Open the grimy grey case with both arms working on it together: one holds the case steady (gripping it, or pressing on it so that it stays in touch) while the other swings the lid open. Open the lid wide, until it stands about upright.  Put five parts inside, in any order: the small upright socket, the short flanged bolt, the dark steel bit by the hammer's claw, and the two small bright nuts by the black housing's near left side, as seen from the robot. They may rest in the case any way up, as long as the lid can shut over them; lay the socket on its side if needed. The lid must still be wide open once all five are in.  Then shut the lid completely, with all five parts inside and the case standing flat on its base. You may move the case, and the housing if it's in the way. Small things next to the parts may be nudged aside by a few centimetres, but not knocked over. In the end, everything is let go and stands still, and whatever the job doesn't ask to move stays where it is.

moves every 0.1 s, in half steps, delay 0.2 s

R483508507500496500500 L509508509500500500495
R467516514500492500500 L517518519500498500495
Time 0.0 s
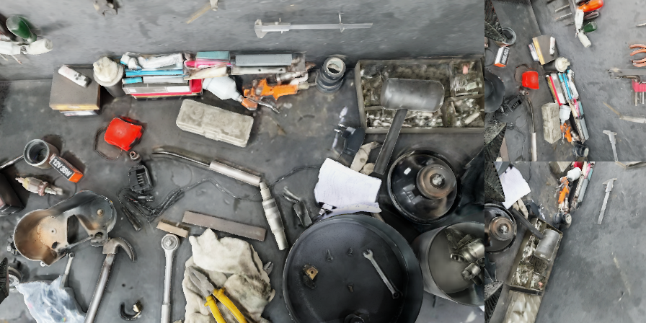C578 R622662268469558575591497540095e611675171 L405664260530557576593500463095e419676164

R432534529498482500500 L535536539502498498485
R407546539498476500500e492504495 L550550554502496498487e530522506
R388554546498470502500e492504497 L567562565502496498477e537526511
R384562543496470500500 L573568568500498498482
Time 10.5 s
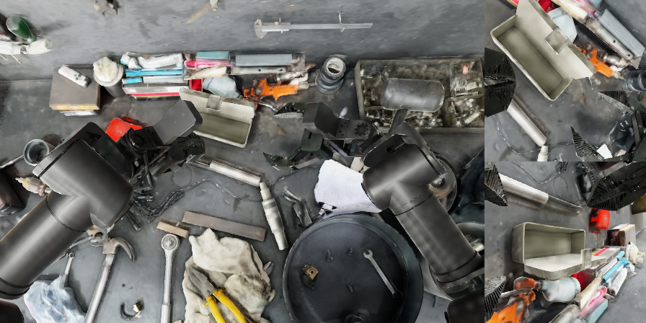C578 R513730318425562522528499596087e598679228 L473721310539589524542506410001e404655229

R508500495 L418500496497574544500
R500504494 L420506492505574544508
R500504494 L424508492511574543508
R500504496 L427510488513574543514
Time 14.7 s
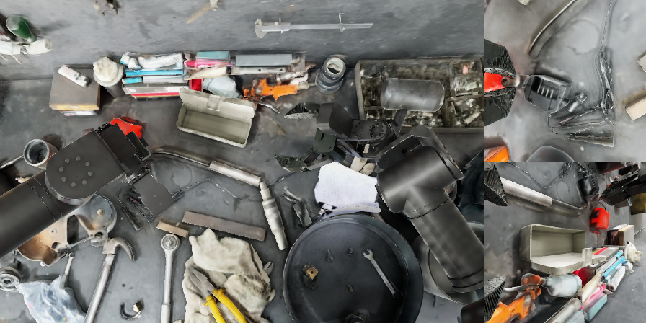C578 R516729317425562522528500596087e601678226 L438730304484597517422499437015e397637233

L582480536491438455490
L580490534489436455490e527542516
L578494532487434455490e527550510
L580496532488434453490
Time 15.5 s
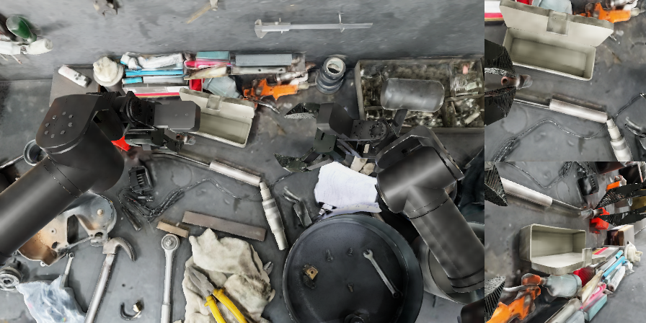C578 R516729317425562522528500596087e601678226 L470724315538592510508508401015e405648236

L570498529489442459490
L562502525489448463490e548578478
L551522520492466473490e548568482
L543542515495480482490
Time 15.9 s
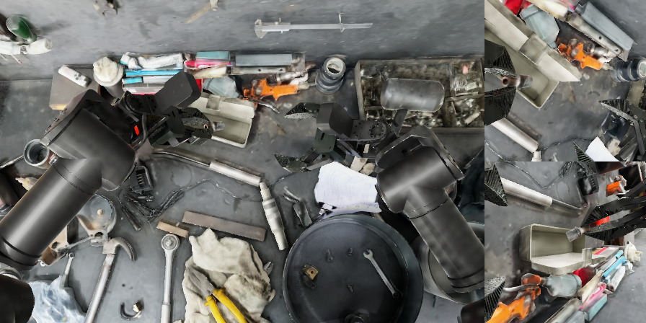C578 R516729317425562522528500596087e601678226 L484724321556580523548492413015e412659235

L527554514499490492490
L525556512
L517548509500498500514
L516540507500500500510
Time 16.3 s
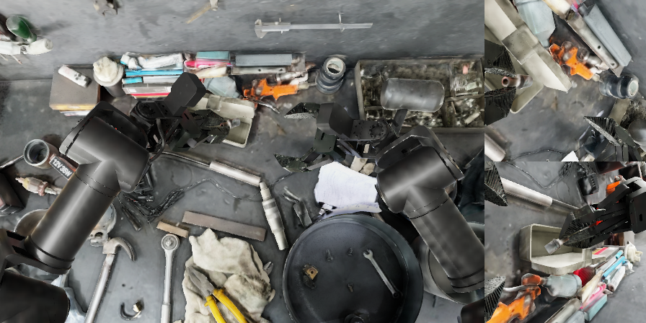C578 R516729317425562522528500596087e601678226 L491734324560576527555486418015e419668233

L507518509500500500509
L502504504
L500494506
L500494506
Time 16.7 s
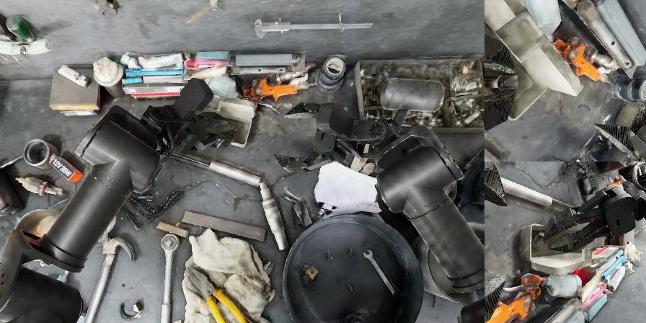C578 R516729317425562522528500596087e601678226 L493740324560576526555485418024e423670233

L500494504
L500494504
L500494504
L500496504
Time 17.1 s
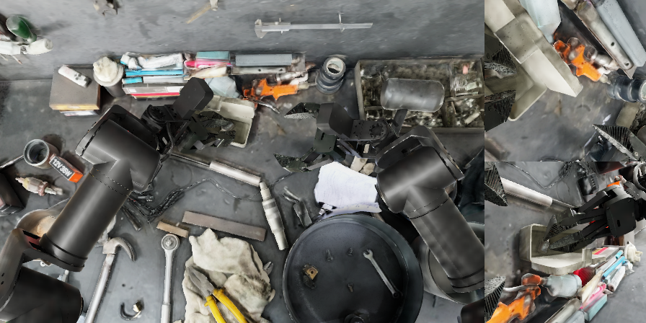C578 R516729317425562522528500596087e601678226 L493740324560576526555485418024e423670234

hold
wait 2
L490486495
L479472490
L452454472502506506500
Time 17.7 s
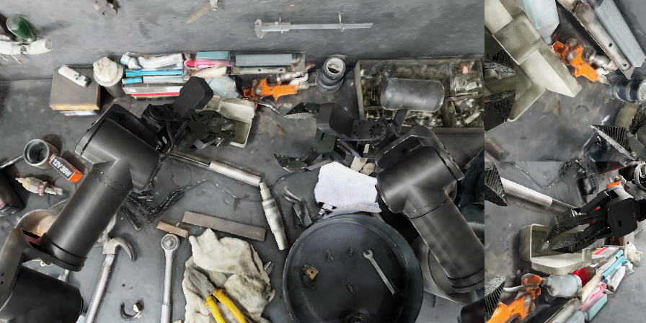C578 R516729317425562522528500596087e601678226 L493738324560576527555485418024e421669233

L433444455503514510500
L421464430508538529500
L417494409509558543500
L422508396508566549500
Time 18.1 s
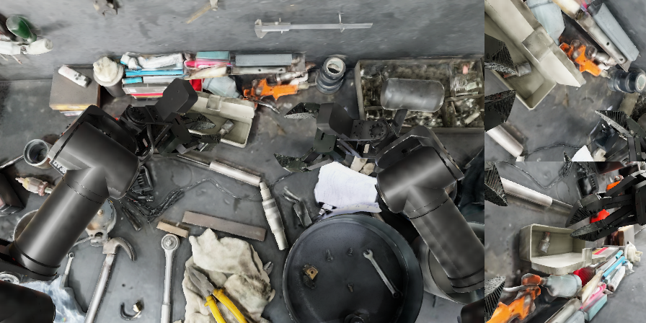C578 R516729317425562522528500596087e601678226 L480729316555581522545493411024e410662229

L418510396510566551500
L420510394510568549500e449448464
L420510392508568549500e453456456
L420512388506566549500
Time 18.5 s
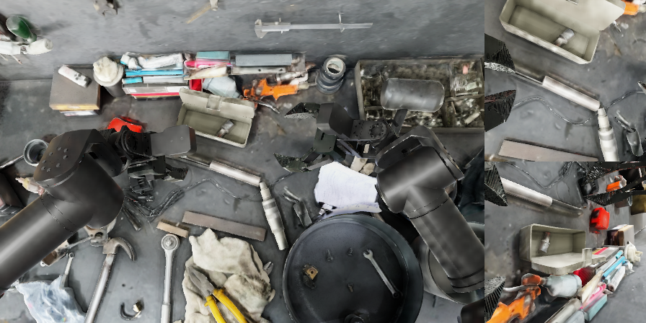C578 R516729317425562522528500596087e601678226 L463730296530595508499509400024e398649224

L422510388506568549500
L429510400507560545500
L439510409505552538500
L459508433500536526500
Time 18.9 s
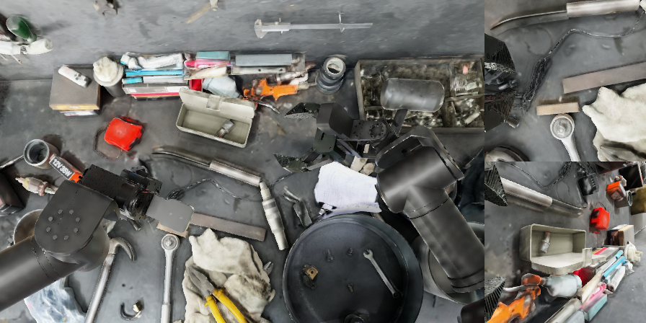C578 R516729317425562522528500596087e601678226 L447731277498600509452507413024e390641216

L472506452499522516500
L486504477499510508500
L495506484
L500504494
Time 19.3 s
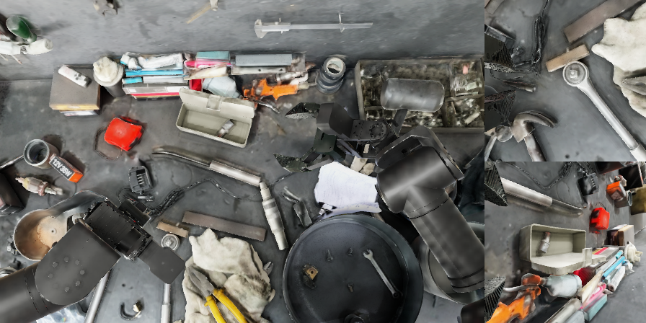C578 R516729317425562522528500596087e601678226 L440732268487598512436500423024e387638211

L500504494
L498504494
L498504494
L500502496
hold
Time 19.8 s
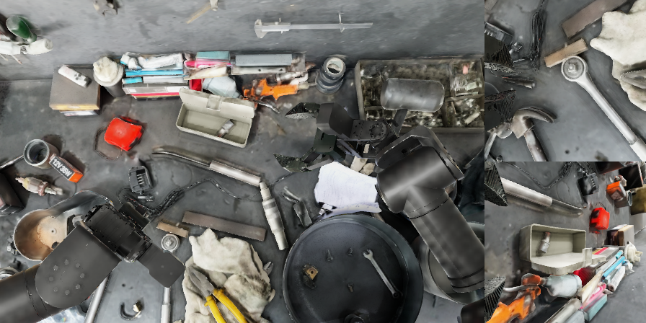C578 R516729317425562522528500596087e601678226 L441732267486598511436500423024e387638210

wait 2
L500512502494500506500
L498522504487500511500
L499538512483500513500
L495550516481498515500
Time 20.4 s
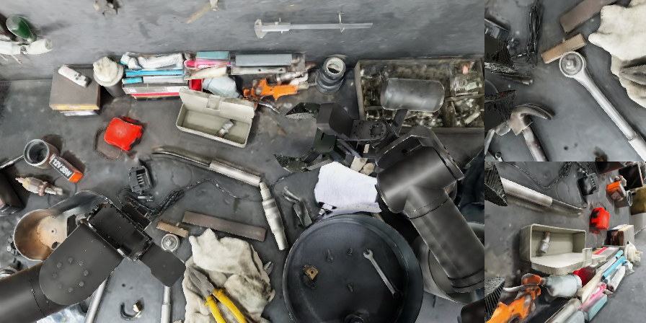C578 R516729317425562522528500596087e601678226 L440735266482598506436493424024e389641213

L493550512489498509500
L491542507
L490530499
L494520498
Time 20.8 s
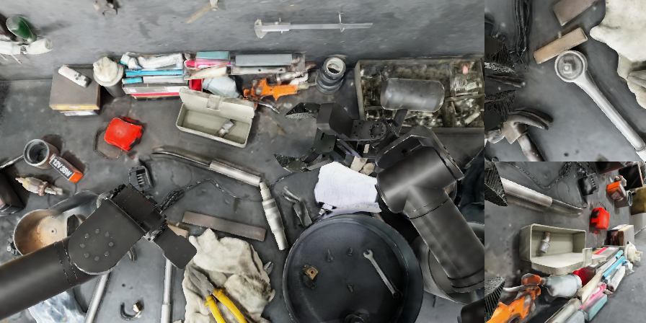C578 R516729317425562522528500596087e601678226 L439744269476597498437483424024e394647220

L498510500500500500476
L500504502500500500476
L500500502500500500483
L500500502500500500488
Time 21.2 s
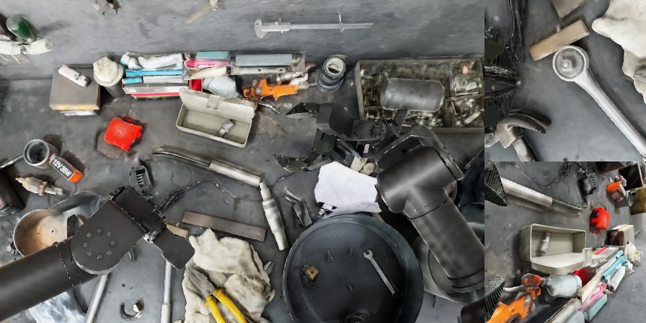C578 R516729317425562522528500596087e601678226 L438746268476597498437483424013e394647220

L500500502500500500488
L500500502500500500488
L504484502
L508466503
L521430514502498498490
L530404524504494494490
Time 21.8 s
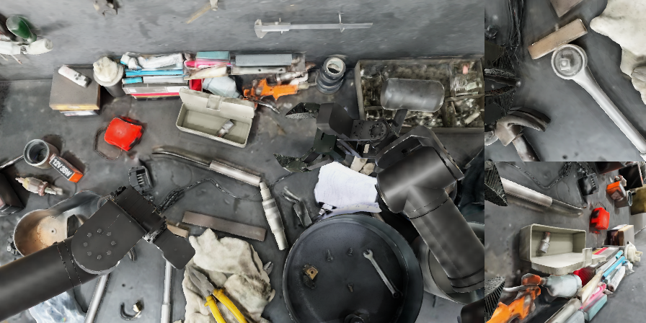C578 R516729317425562522528500596087e601678226 L439744267476597497437482424013e394647220

L551418566508476479490
L561444601511460465490
L563462623513452461490
L561470623511450461490
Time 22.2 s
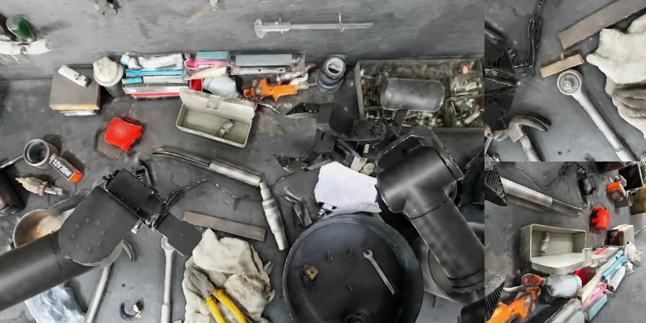C578 R516729317425562522528500596087e601678226 L449730277490599496448491415013e395645223

L561474621511450459490
L561474617509448459490
L560476615507448458490e543550521
L563476617509450457490e551558520
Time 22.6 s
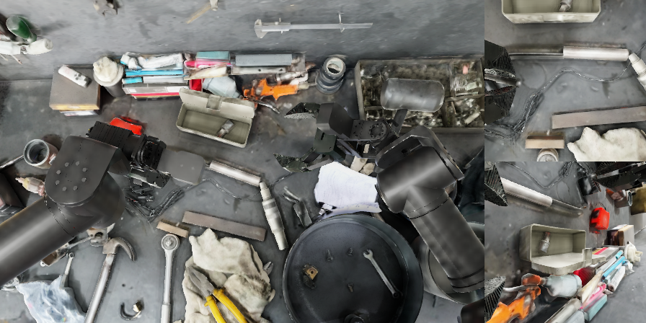C578 R516729317425562522528500596087e601678226 L462725300520598504481508402013e401650229

L558486603507454458490
L551492592505458464490
L539518565504472478490
L529540538503486488490
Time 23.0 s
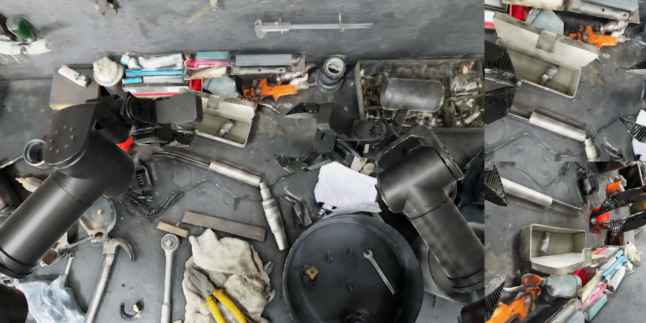C578 R516729317425562522528500596087e601678226 L474722322543588520517514402013e410658233

L521556516500494494490
L515560511
L512552507498500500514
L510544503
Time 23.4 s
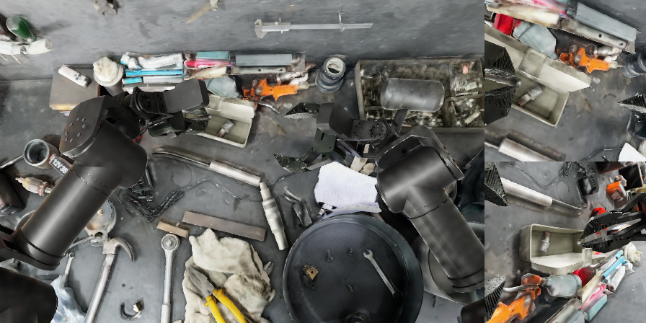C578 R516729317425562522528500596087e601678226 L479731328546585524524515404013e417664235

L506524502e516514499
L502508500500500500496e510510497
L502500500500498498492
L498498502500498500493
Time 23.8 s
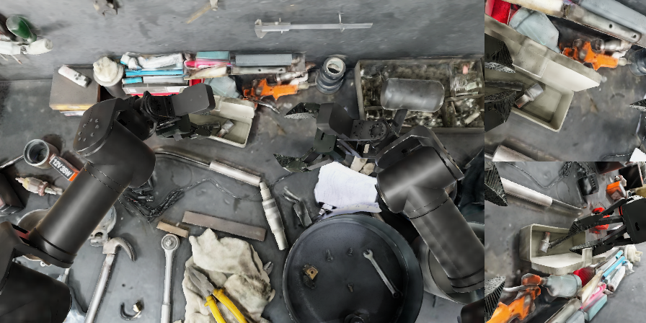C578 R516729317425562522528500596087e601678226 L481737328546586523523514404024e420666235

hold
hold
hold
hold
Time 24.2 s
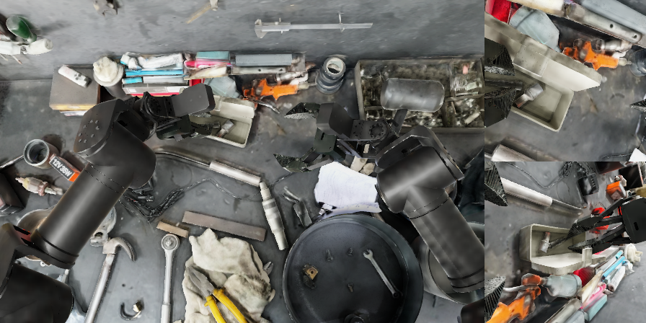C578 R516729317425562522528500596087e601678226 L480737328546586524524514404017e419666235

L490482497
L483466493
L457462465501516510500
L439466435500534522500
L423486410499550534508
L422502396499560538508
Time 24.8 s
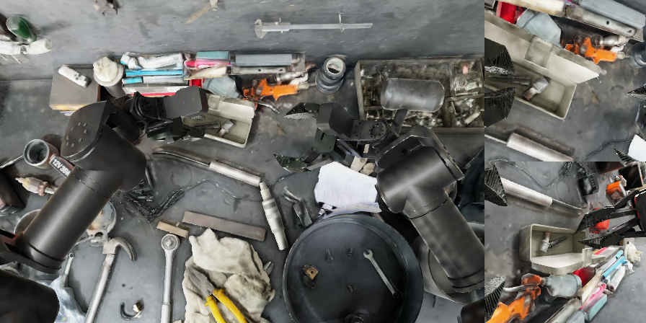C578 R516729317425562522528500596087e601678226 L473731321542589518512515402017e412662232

L418512390499564542512
L418512390499564542508
L426508396497560538510e457468457
L431508403497554536506e463474457
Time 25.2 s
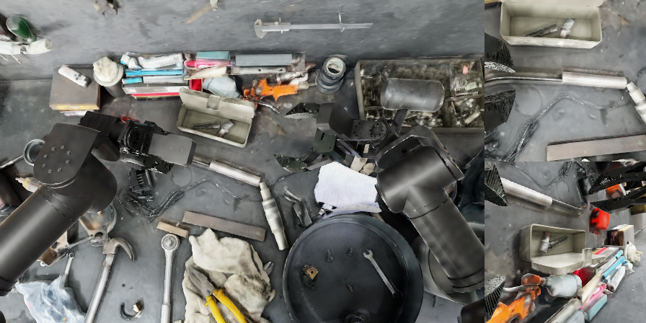C578 R516729317425562522528500596087e601678226 L457731300519598504464511407028e400653225

L453510428498538524506
L470508448497526516500
L484506475497512508500
L495504490
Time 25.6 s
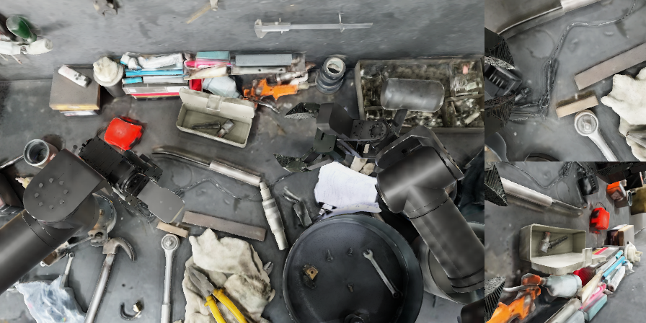C578 R516729317425562522528500596087e601678226 L447732285501600500438501422036e394648219

L498502496
L498502496
L498502498
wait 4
L500510498504492506500
L502518496509482511500
L511538487511474517500
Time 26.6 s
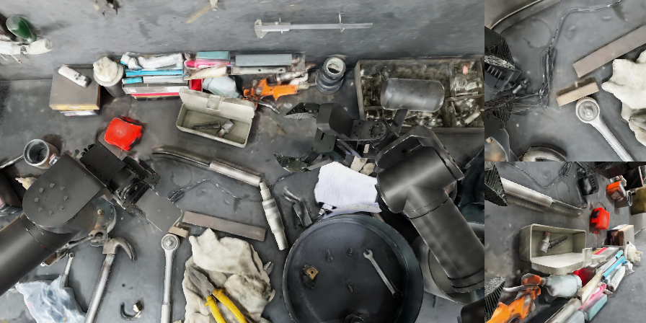C578 R516729317425562522528500596087e601678226 L445733285498600501439500421036e395649219

L511552483512468521500
L515560483507482513500
L509560489
L492540499
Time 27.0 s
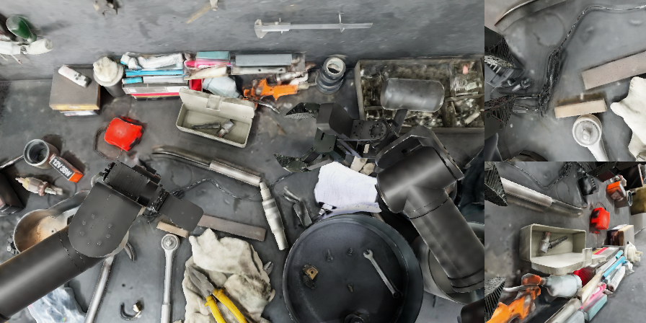C578 R516729317425562522528500596087e601678226 L446741283485599508453500412036e398655219

L494524500
L500510500500498500464
L502504500500498500464
L504506500500500498471
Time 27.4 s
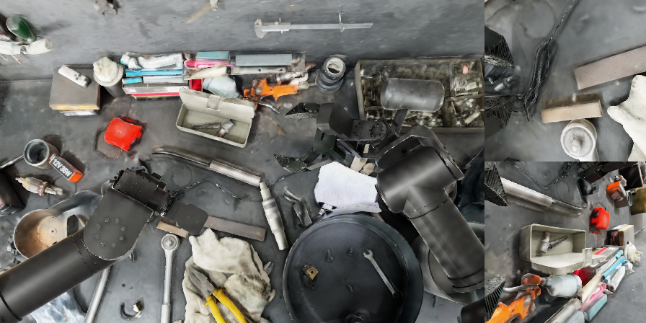C578 R516729317425562522528500596087e601678226 L445747283484598508454500411030e400658219

L502504496500500498486
L500504496498500500486
L500504494498500500486
L500504494
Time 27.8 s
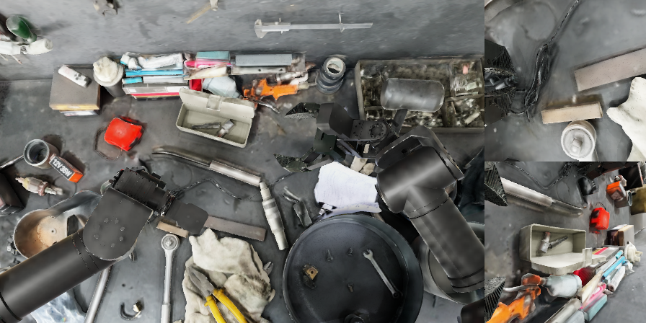C578 R516729317425562522528500596087e601678226 L445746284485598509454501411015e400658219

L500504494
L500504494
L500504494
L500504496
L500504496
L500504496
L500504496
L500504496
L502484494
L505464492
L517422507502508502490
L528390526504516502490
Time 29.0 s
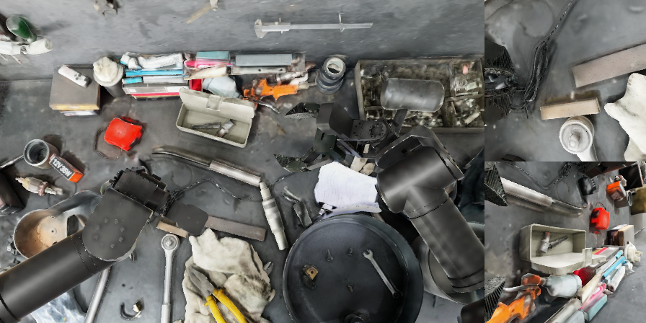C578 R516729317425562522528500596087e601678226 L446744281485599506454498411015e399657220

L548416576506548504490
L558456613505576508490
L561478627505584510490
L558480629505584512490
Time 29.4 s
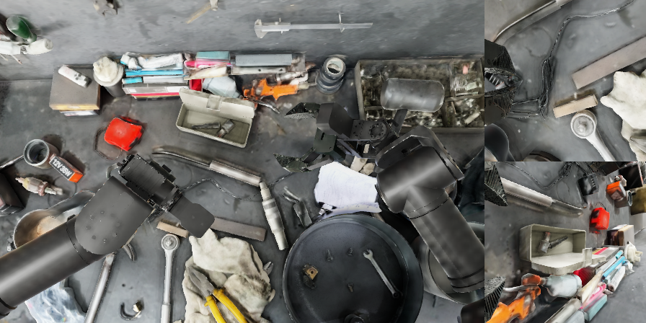C578 R516729317425562522528500596087e601678226 L454731291484598511427496431015e402653228

L556480629503584512490
L556478629503584512490
L540490611503566510490
L529504590503550508490
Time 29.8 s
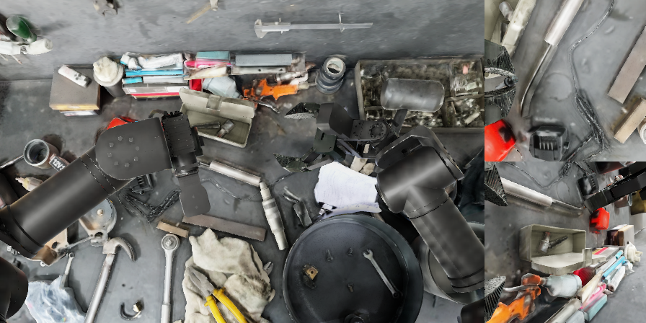C578 R516729317425562522528500596087e601678226 L467730314487597521401490487015e415649245

L510532559504526506490
L501548538502510504490
L495552518500502502514
L495544512500500502508e526520502
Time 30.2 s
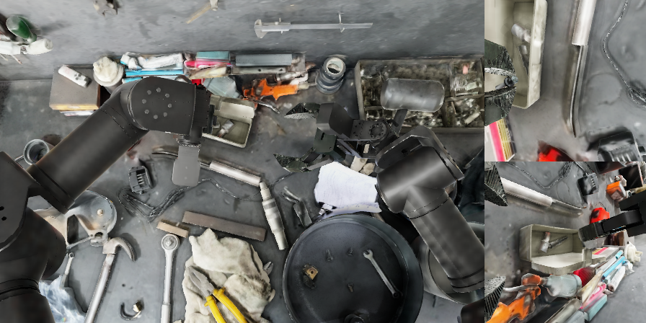C578 R516729317425562522528500596087e601678226 L471736327490596525401487510015e428645255

L497524508502500500507
L504506502
L504494504
L502494506
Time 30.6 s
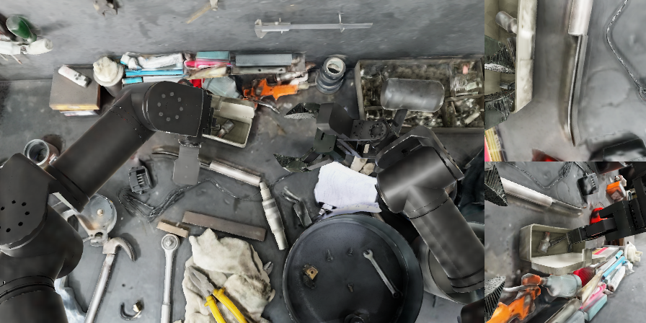C578 R516729317425562522528500596087e601678226 L470742328489596525402486511022e431647256

L504494506
L502494506
L502496504
L502496504
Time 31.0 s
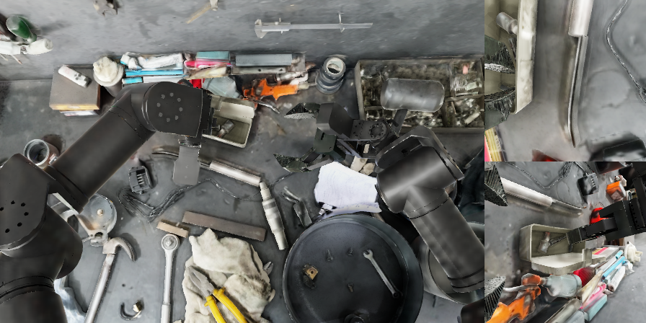C578 R516729317425562522528500596087e601678226 L470742328489596525402486510022e431647256

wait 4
L502482496
L505464490
L494434471
L481416454498502498500
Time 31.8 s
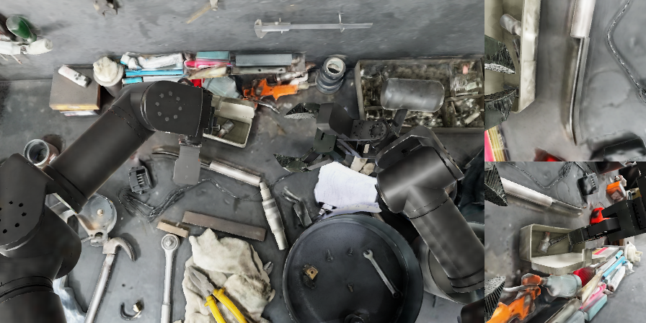C578 R516729317425562522528500596087e601678226 L471738328489596526402486510022e428646254

L449432434496502494500
L424456420497502490500
L401474406495502492500
L405474403495504492500
